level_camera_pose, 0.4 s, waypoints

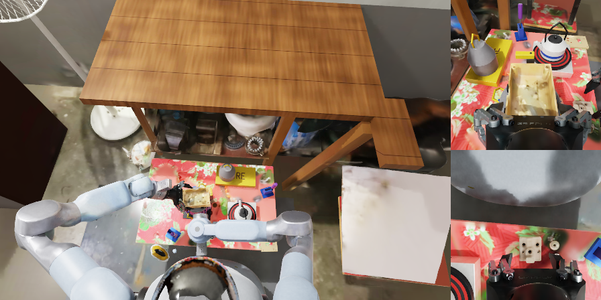R -70 1317 194, 0 100 8, -100 1 -3, 68. L -125 1223 350, 64 77 6, 10 0 -100, 99. Camera 1362, 2 89 45, 100 -2 0
R483829299500600508400501497068 L469806338564577506510500400099

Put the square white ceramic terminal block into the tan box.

R482835299501600509400501500068 L466803337564577506510500400100
